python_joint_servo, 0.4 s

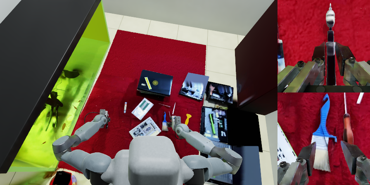R joints -48 34 -29 98 82 -23 29, 402 -252 87, 43 13 -89, 11 -99 -9, 41. L joints 33 -37 42 -79 -92 28 -27, 444 332 35, 31 -1 -95, 0 -100 1, 15. Camera 1 50 1538, 44 -1 -90, 0 -100 1
right.servo_j([-0.844, 0.585, -0.503, 1.710, 1.427, -0.401, 0.514])
right.gripper.move(0.041)
left.servo_j([0.573, -0.645, 0.732, -1.376, -1.603, 0.480, -0.472])
left.gripper.move(0.015)

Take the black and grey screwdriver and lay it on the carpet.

right.servo_j([-0.829, 0.559, -0.521, 1.680, 1.375, -0.424, 0.524])
right.gripper.move(0.042)
left.servo_j([0.577, -0.666, 0.743, -1.317, -1.581, 0.464, -0.437])
left.gripper.move(0.000)
